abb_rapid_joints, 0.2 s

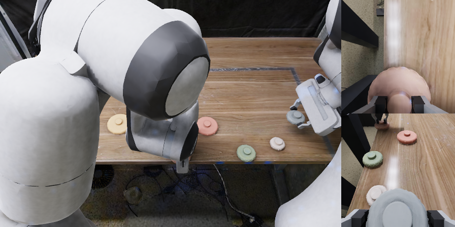R joints 7 23 -36 -134 52 120 -114, 411 -397 105, 0 57 -82, 100 0 0, 62. L joints -48 23 6 -152 -25 174 -63, 323 11 29, 0 0 -100, 100 0 0, 26. Camera -98 54 781, 62 -1 -79, -2 -100 0
T_ROB_R: MoveAbsJ [7.1,22.6,-35.8,-134.2,51.5,119.5,-113.7], vmax, fine, tool0;
T_ROB_R: g_MoveTo 61.7;
T_ROB_L: MoveAbsJ [-47.8,23.2,6.0,-151.5,-24.8,174.2,-62.7], vmax, fine, tool0;
T_ROB_L: g_MoveTo 26.2;

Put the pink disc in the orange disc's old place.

T_ROB_R: g_MoveTo 20.4;
T_ROB_L: MoveAbsJ [-48.0,23.2,6.0,-151.6,-24.9,174.2,-62.8], vmax, fine, tool0;
T_ROB_L: g_MoveTo 44.9;
